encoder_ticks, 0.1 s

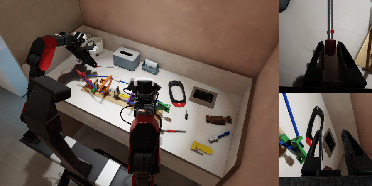R joints 29 91 -55 -9 -13 -58, 369 -162 209, 88 23 -41, 46 -32 83, 27. L joints 0 127 -102 46 -32 60, 444 276 96, 37 -47 -81, -86 -49 -11, 16. Camera -192 -428 854, 57 35 -74, 52 -85 0
2379,3087,1417,1943,1901,1386,27,2049,3495,890,2574,1686,2733,16

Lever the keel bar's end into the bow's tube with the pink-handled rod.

2430,3110,1447,1862,1882,1369,27,2016,3463,876,2591,1699,2663,0
